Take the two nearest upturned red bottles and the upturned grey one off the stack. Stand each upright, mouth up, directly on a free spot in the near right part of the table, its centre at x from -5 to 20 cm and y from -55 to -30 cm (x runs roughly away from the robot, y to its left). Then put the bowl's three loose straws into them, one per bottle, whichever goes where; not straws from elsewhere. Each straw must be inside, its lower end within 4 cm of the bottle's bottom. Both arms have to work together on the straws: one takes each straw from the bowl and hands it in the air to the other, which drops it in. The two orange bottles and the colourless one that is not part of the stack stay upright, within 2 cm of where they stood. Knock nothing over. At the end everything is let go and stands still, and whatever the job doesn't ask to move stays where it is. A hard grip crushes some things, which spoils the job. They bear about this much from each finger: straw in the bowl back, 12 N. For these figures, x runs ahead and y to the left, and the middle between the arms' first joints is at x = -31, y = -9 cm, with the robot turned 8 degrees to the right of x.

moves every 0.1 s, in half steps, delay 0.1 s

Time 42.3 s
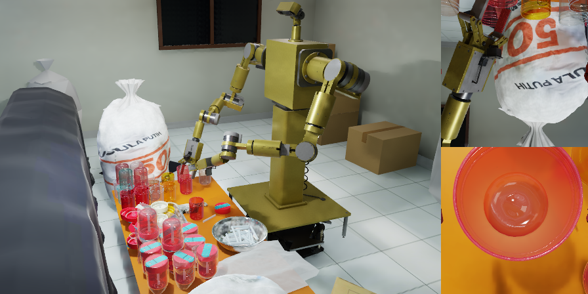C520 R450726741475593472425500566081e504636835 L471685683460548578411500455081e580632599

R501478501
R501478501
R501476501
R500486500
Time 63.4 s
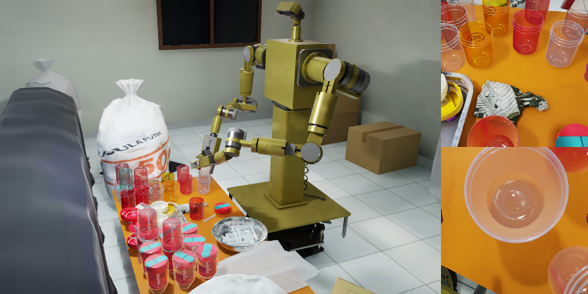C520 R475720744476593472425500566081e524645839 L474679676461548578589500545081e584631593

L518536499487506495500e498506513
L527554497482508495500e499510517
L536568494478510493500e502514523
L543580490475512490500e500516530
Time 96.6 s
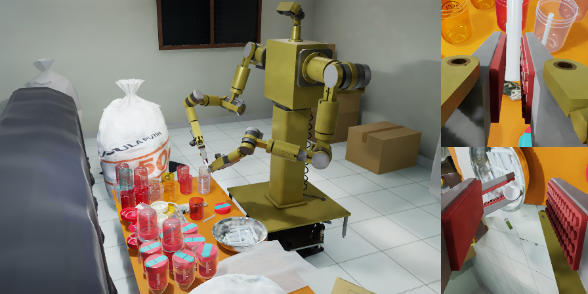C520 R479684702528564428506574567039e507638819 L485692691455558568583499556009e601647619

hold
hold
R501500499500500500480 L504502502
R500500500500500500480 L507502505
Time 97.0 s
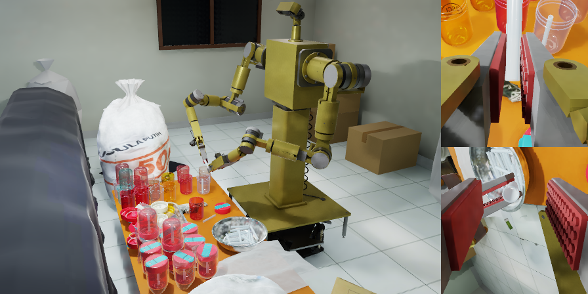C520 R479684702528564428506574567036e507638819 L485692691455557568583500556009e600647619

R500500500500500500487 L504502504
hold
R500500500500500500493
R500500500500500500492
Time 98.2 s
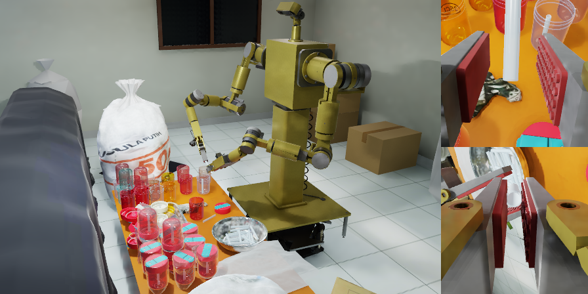C520 R479683702528563428506574567008e506638819 L486691692455557568583500555031e601648619

R487484518 L512486484
R487484518 L511486482
R488484516 L511484482
R488484516 L511484482
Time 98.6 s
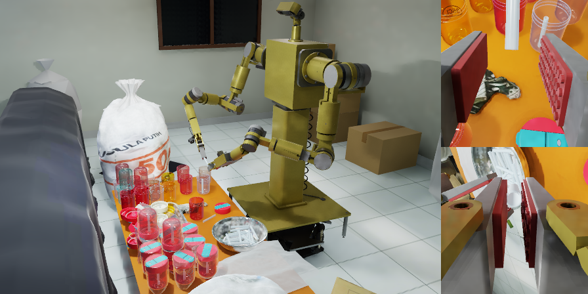C520 R477680705529563428506574567008e505637821 L488688689455557568583500555032e603648617

R493492510 L506492489
R496498504 L502498496
hold
hold
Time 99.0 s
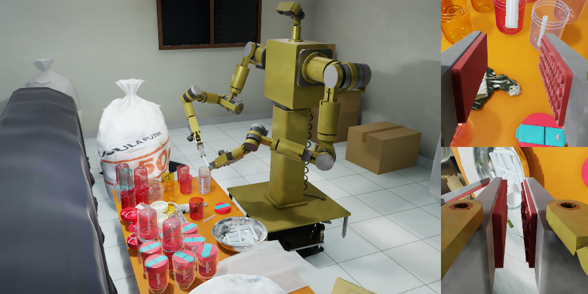C520 R476679707528563428506574567008e504636822 L489687687455557568583500555032e604647616

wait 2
R498512507505496506500e494496500
R493542531517484522500e485490498
R479572560531472540500e475482499
R457584586542462551500e465476500
R433578605549456559500e460470498
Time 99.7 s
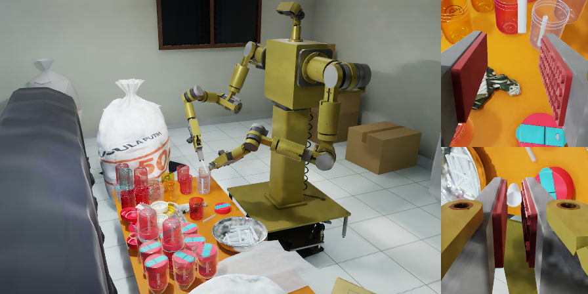C520 R472689716523580444480560577008e500634822 L489687687455557568583500555032e604647616

R413556610550456560500e460470498
R408532601546460556500e466472499
R419510580538470544500e475476499
R448500547524482526500e483486499
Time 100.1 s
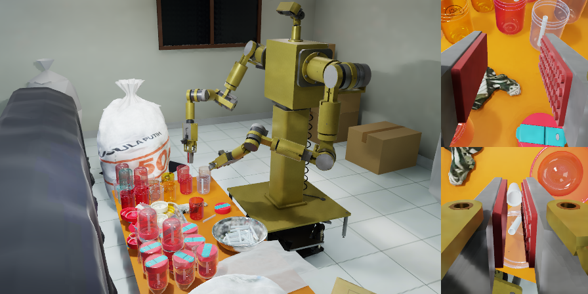C520 R455700738497598479440515578008e493629822 L489687687455557568583500555032e604647616

R480498516509492510500e493494498
R496500504
hold
hold
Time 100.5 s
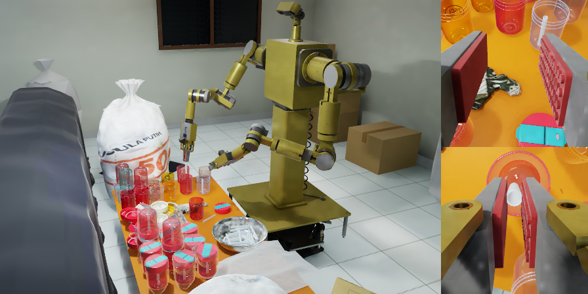C520 R451700742490598486435504576008e492627821 L489687687455557568583500555032e604647616

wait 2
R500510497
R500522497
R501526499
R501526499
R500526500
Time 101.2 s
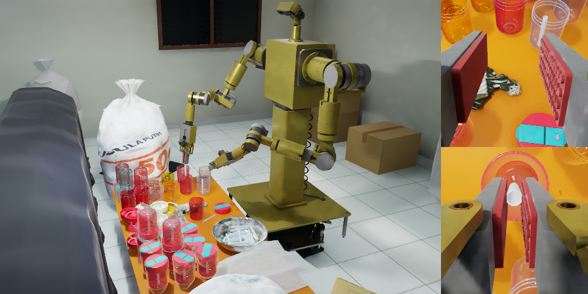C520 R450704742489598486435503576008e492628821 L489687687455557568583500555032e604647616

R501526501
R501526501
R500526500
R500526500
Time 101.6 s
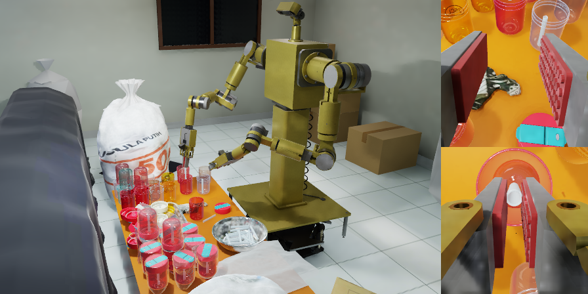C520 R450709742489598486435503576008e493629821 L489687687455557568583500555032e604647616

R503524500
R503524500
R500526500
R500516500
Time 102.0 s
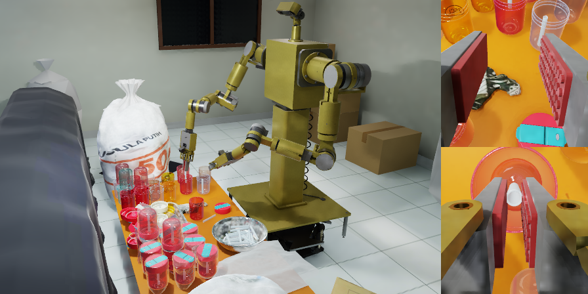C520 R450714742489598486435503576008e495630821 L489687687455557568583500555032e604647616

R501514501
R500518500
R501516501
R501508501500500500532
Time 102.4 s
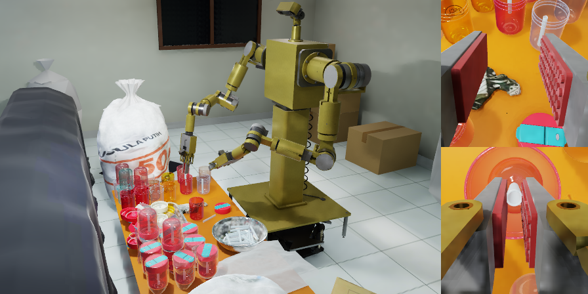C520 R450718742489598486435503576008e495631821 L489687687455557568583500555032e604647616

R500504500500500500532
R500502500500500500523
R500500500499500499505
R501488499
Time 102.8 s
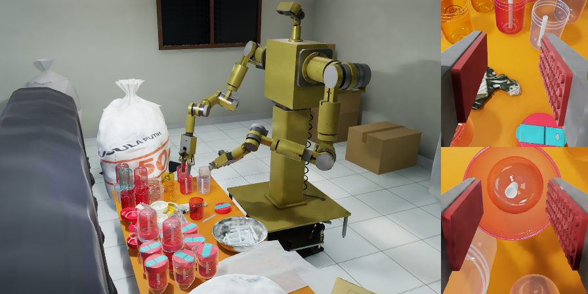C520 R450719742489598486435503576039e496631821 L489687687455557568583500555032e604647616

R500478500
R500474500
R500474500
R499474499
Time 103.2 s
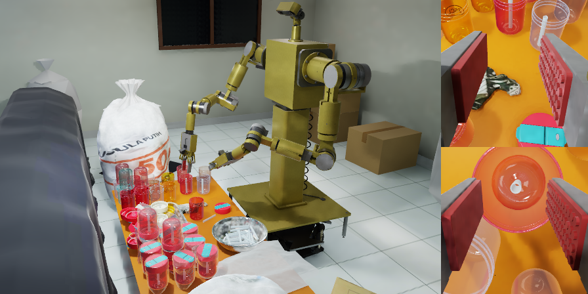C520 R451715742490598486434504575039e495630821 L489687687455557568583500555032e604647616

R499472499
R500484500
R500496500
hold
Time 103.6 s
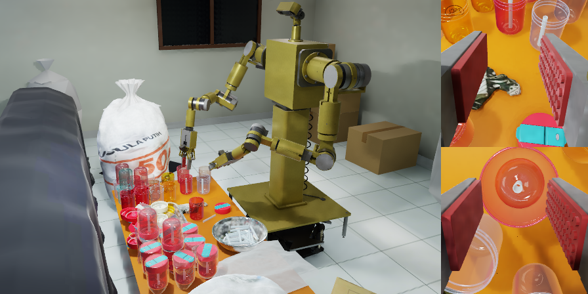C520 R451711742490598486434504575039e494629821 L489687687455557568583500555032e604648616

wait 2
L511532474492498494500e507500499
L545610401471492478500e522502488
L594684313449486460500e539500478
L644708246434480446500e548500472
